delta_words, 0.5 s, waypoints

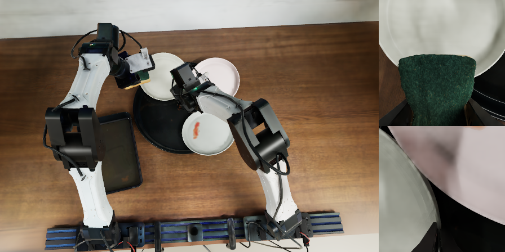R -33 906 469, -25 86 46, 59 51 -63, 3. L -185 824 494, 27 92 28, 38 17 -91, 44. Camera 929, 0 93 36, 100 0 0

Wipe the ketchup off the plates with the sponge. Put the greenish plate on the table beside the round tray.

R left 5 up 61 away 8 tipaway 2 tipleft 1 close 3 L left 28 up 43 near 17 tipaway 3 cw 1 tipright 1 close 44
